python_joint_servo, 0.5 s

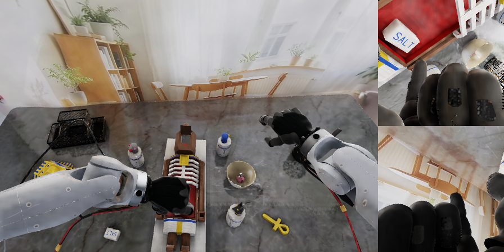R joints -77 -36 61 -91 -60 -5 -6, 547 -270 168, 32 40 -86, -93 -5 -37, 40, tips -22 -125 218, -7 -168 203, -6 -114 116, 1 -118 100, 4 -112 83. L joints 43 -44 -9 -98 90 -30 18, 349 21 80, 0 0 -100, 19 -98 0, 48, tips -27 137 200, -17 192 193, -14 134 98, -5 130 90, 3 129 80. Camera 98 -12 714, 66 -1 -75, -1 -100 0
right.servo_j([-1.338, -0.636, 1.069, -1.588, -1.044, -0.087, -0.108])
right.gripper.move(0.040)
right.move_thumb(-0.022, -0.125, 0.218)
right.move_index(-0.007, -0.168, 0.203)
right.move_middle(-0.006, -0.114, 0.116)
right.move_ring(0.001, -0.118, 0.100)
right.move_little(0.004, -0.112, 0.083)
left.servo_j([0.751, -0.762, -0.155, -1.707, 1.576, -0.516, 0.320])
left.gripper.move(0.048)
left.move_thumb(-0.027, 0.137, 0.200)
left.move_index(-0.017, 0.192, 0.193)
left.move_middle(-0.014, 0.134, 0.098)
left.move_ring(-0.005, 0.130, 0.090)
left.move_little(0.003, 0.129, 0.080)

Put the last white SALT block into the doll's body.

right.gripper.move(0.043)
left.servo_j([0.931, -0.503, -0.211, -1.966, 1.440, -0.231, 0.079])
left.gripper.move(0.046)
left.move_thumb(-0.028, 0.136, 0.200)
left.move_index(-0.017, 0.193, 0.193)
left.move_middle(-0.013, 0.134, 0.098)
